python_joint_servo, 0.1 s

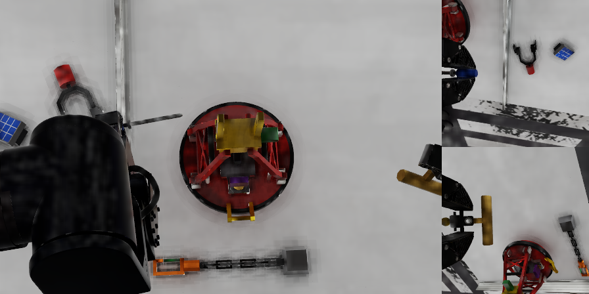R joints -88 -89 113 -123 43 -16 26, 383 -276 224, 42 36 -83, 26 83 50, 30. L joints -81 34 -92 -119 -86 -84 -60, 449 121 249, 65 4 -76, 75 10 65, 11. Camera 203 11 1071, 25 -2 -97, -8 -100 0
right.servo_j([-1.538, -1.559, 1.980, -2.143, 0.759, -0.271, 0.458])
right.gripper.move(0.030)
left.servo_j([-1.421, 0.597, -1.612, -2.069, -1.497, -1.460, -1.052])
left.gripper.move(0.011)

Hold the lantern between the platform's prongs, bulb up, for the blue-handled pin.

right.servo_j([-1.594, -1.564, 1.924, -2.133, 0.923, -0.431, 0.302])
right.gripper.move(0.000)
left.servo_j([-1.416, 0.555, -1.699, -2.135, -1.674, -1.463, -1.018])
left.gripper.move(0.000)
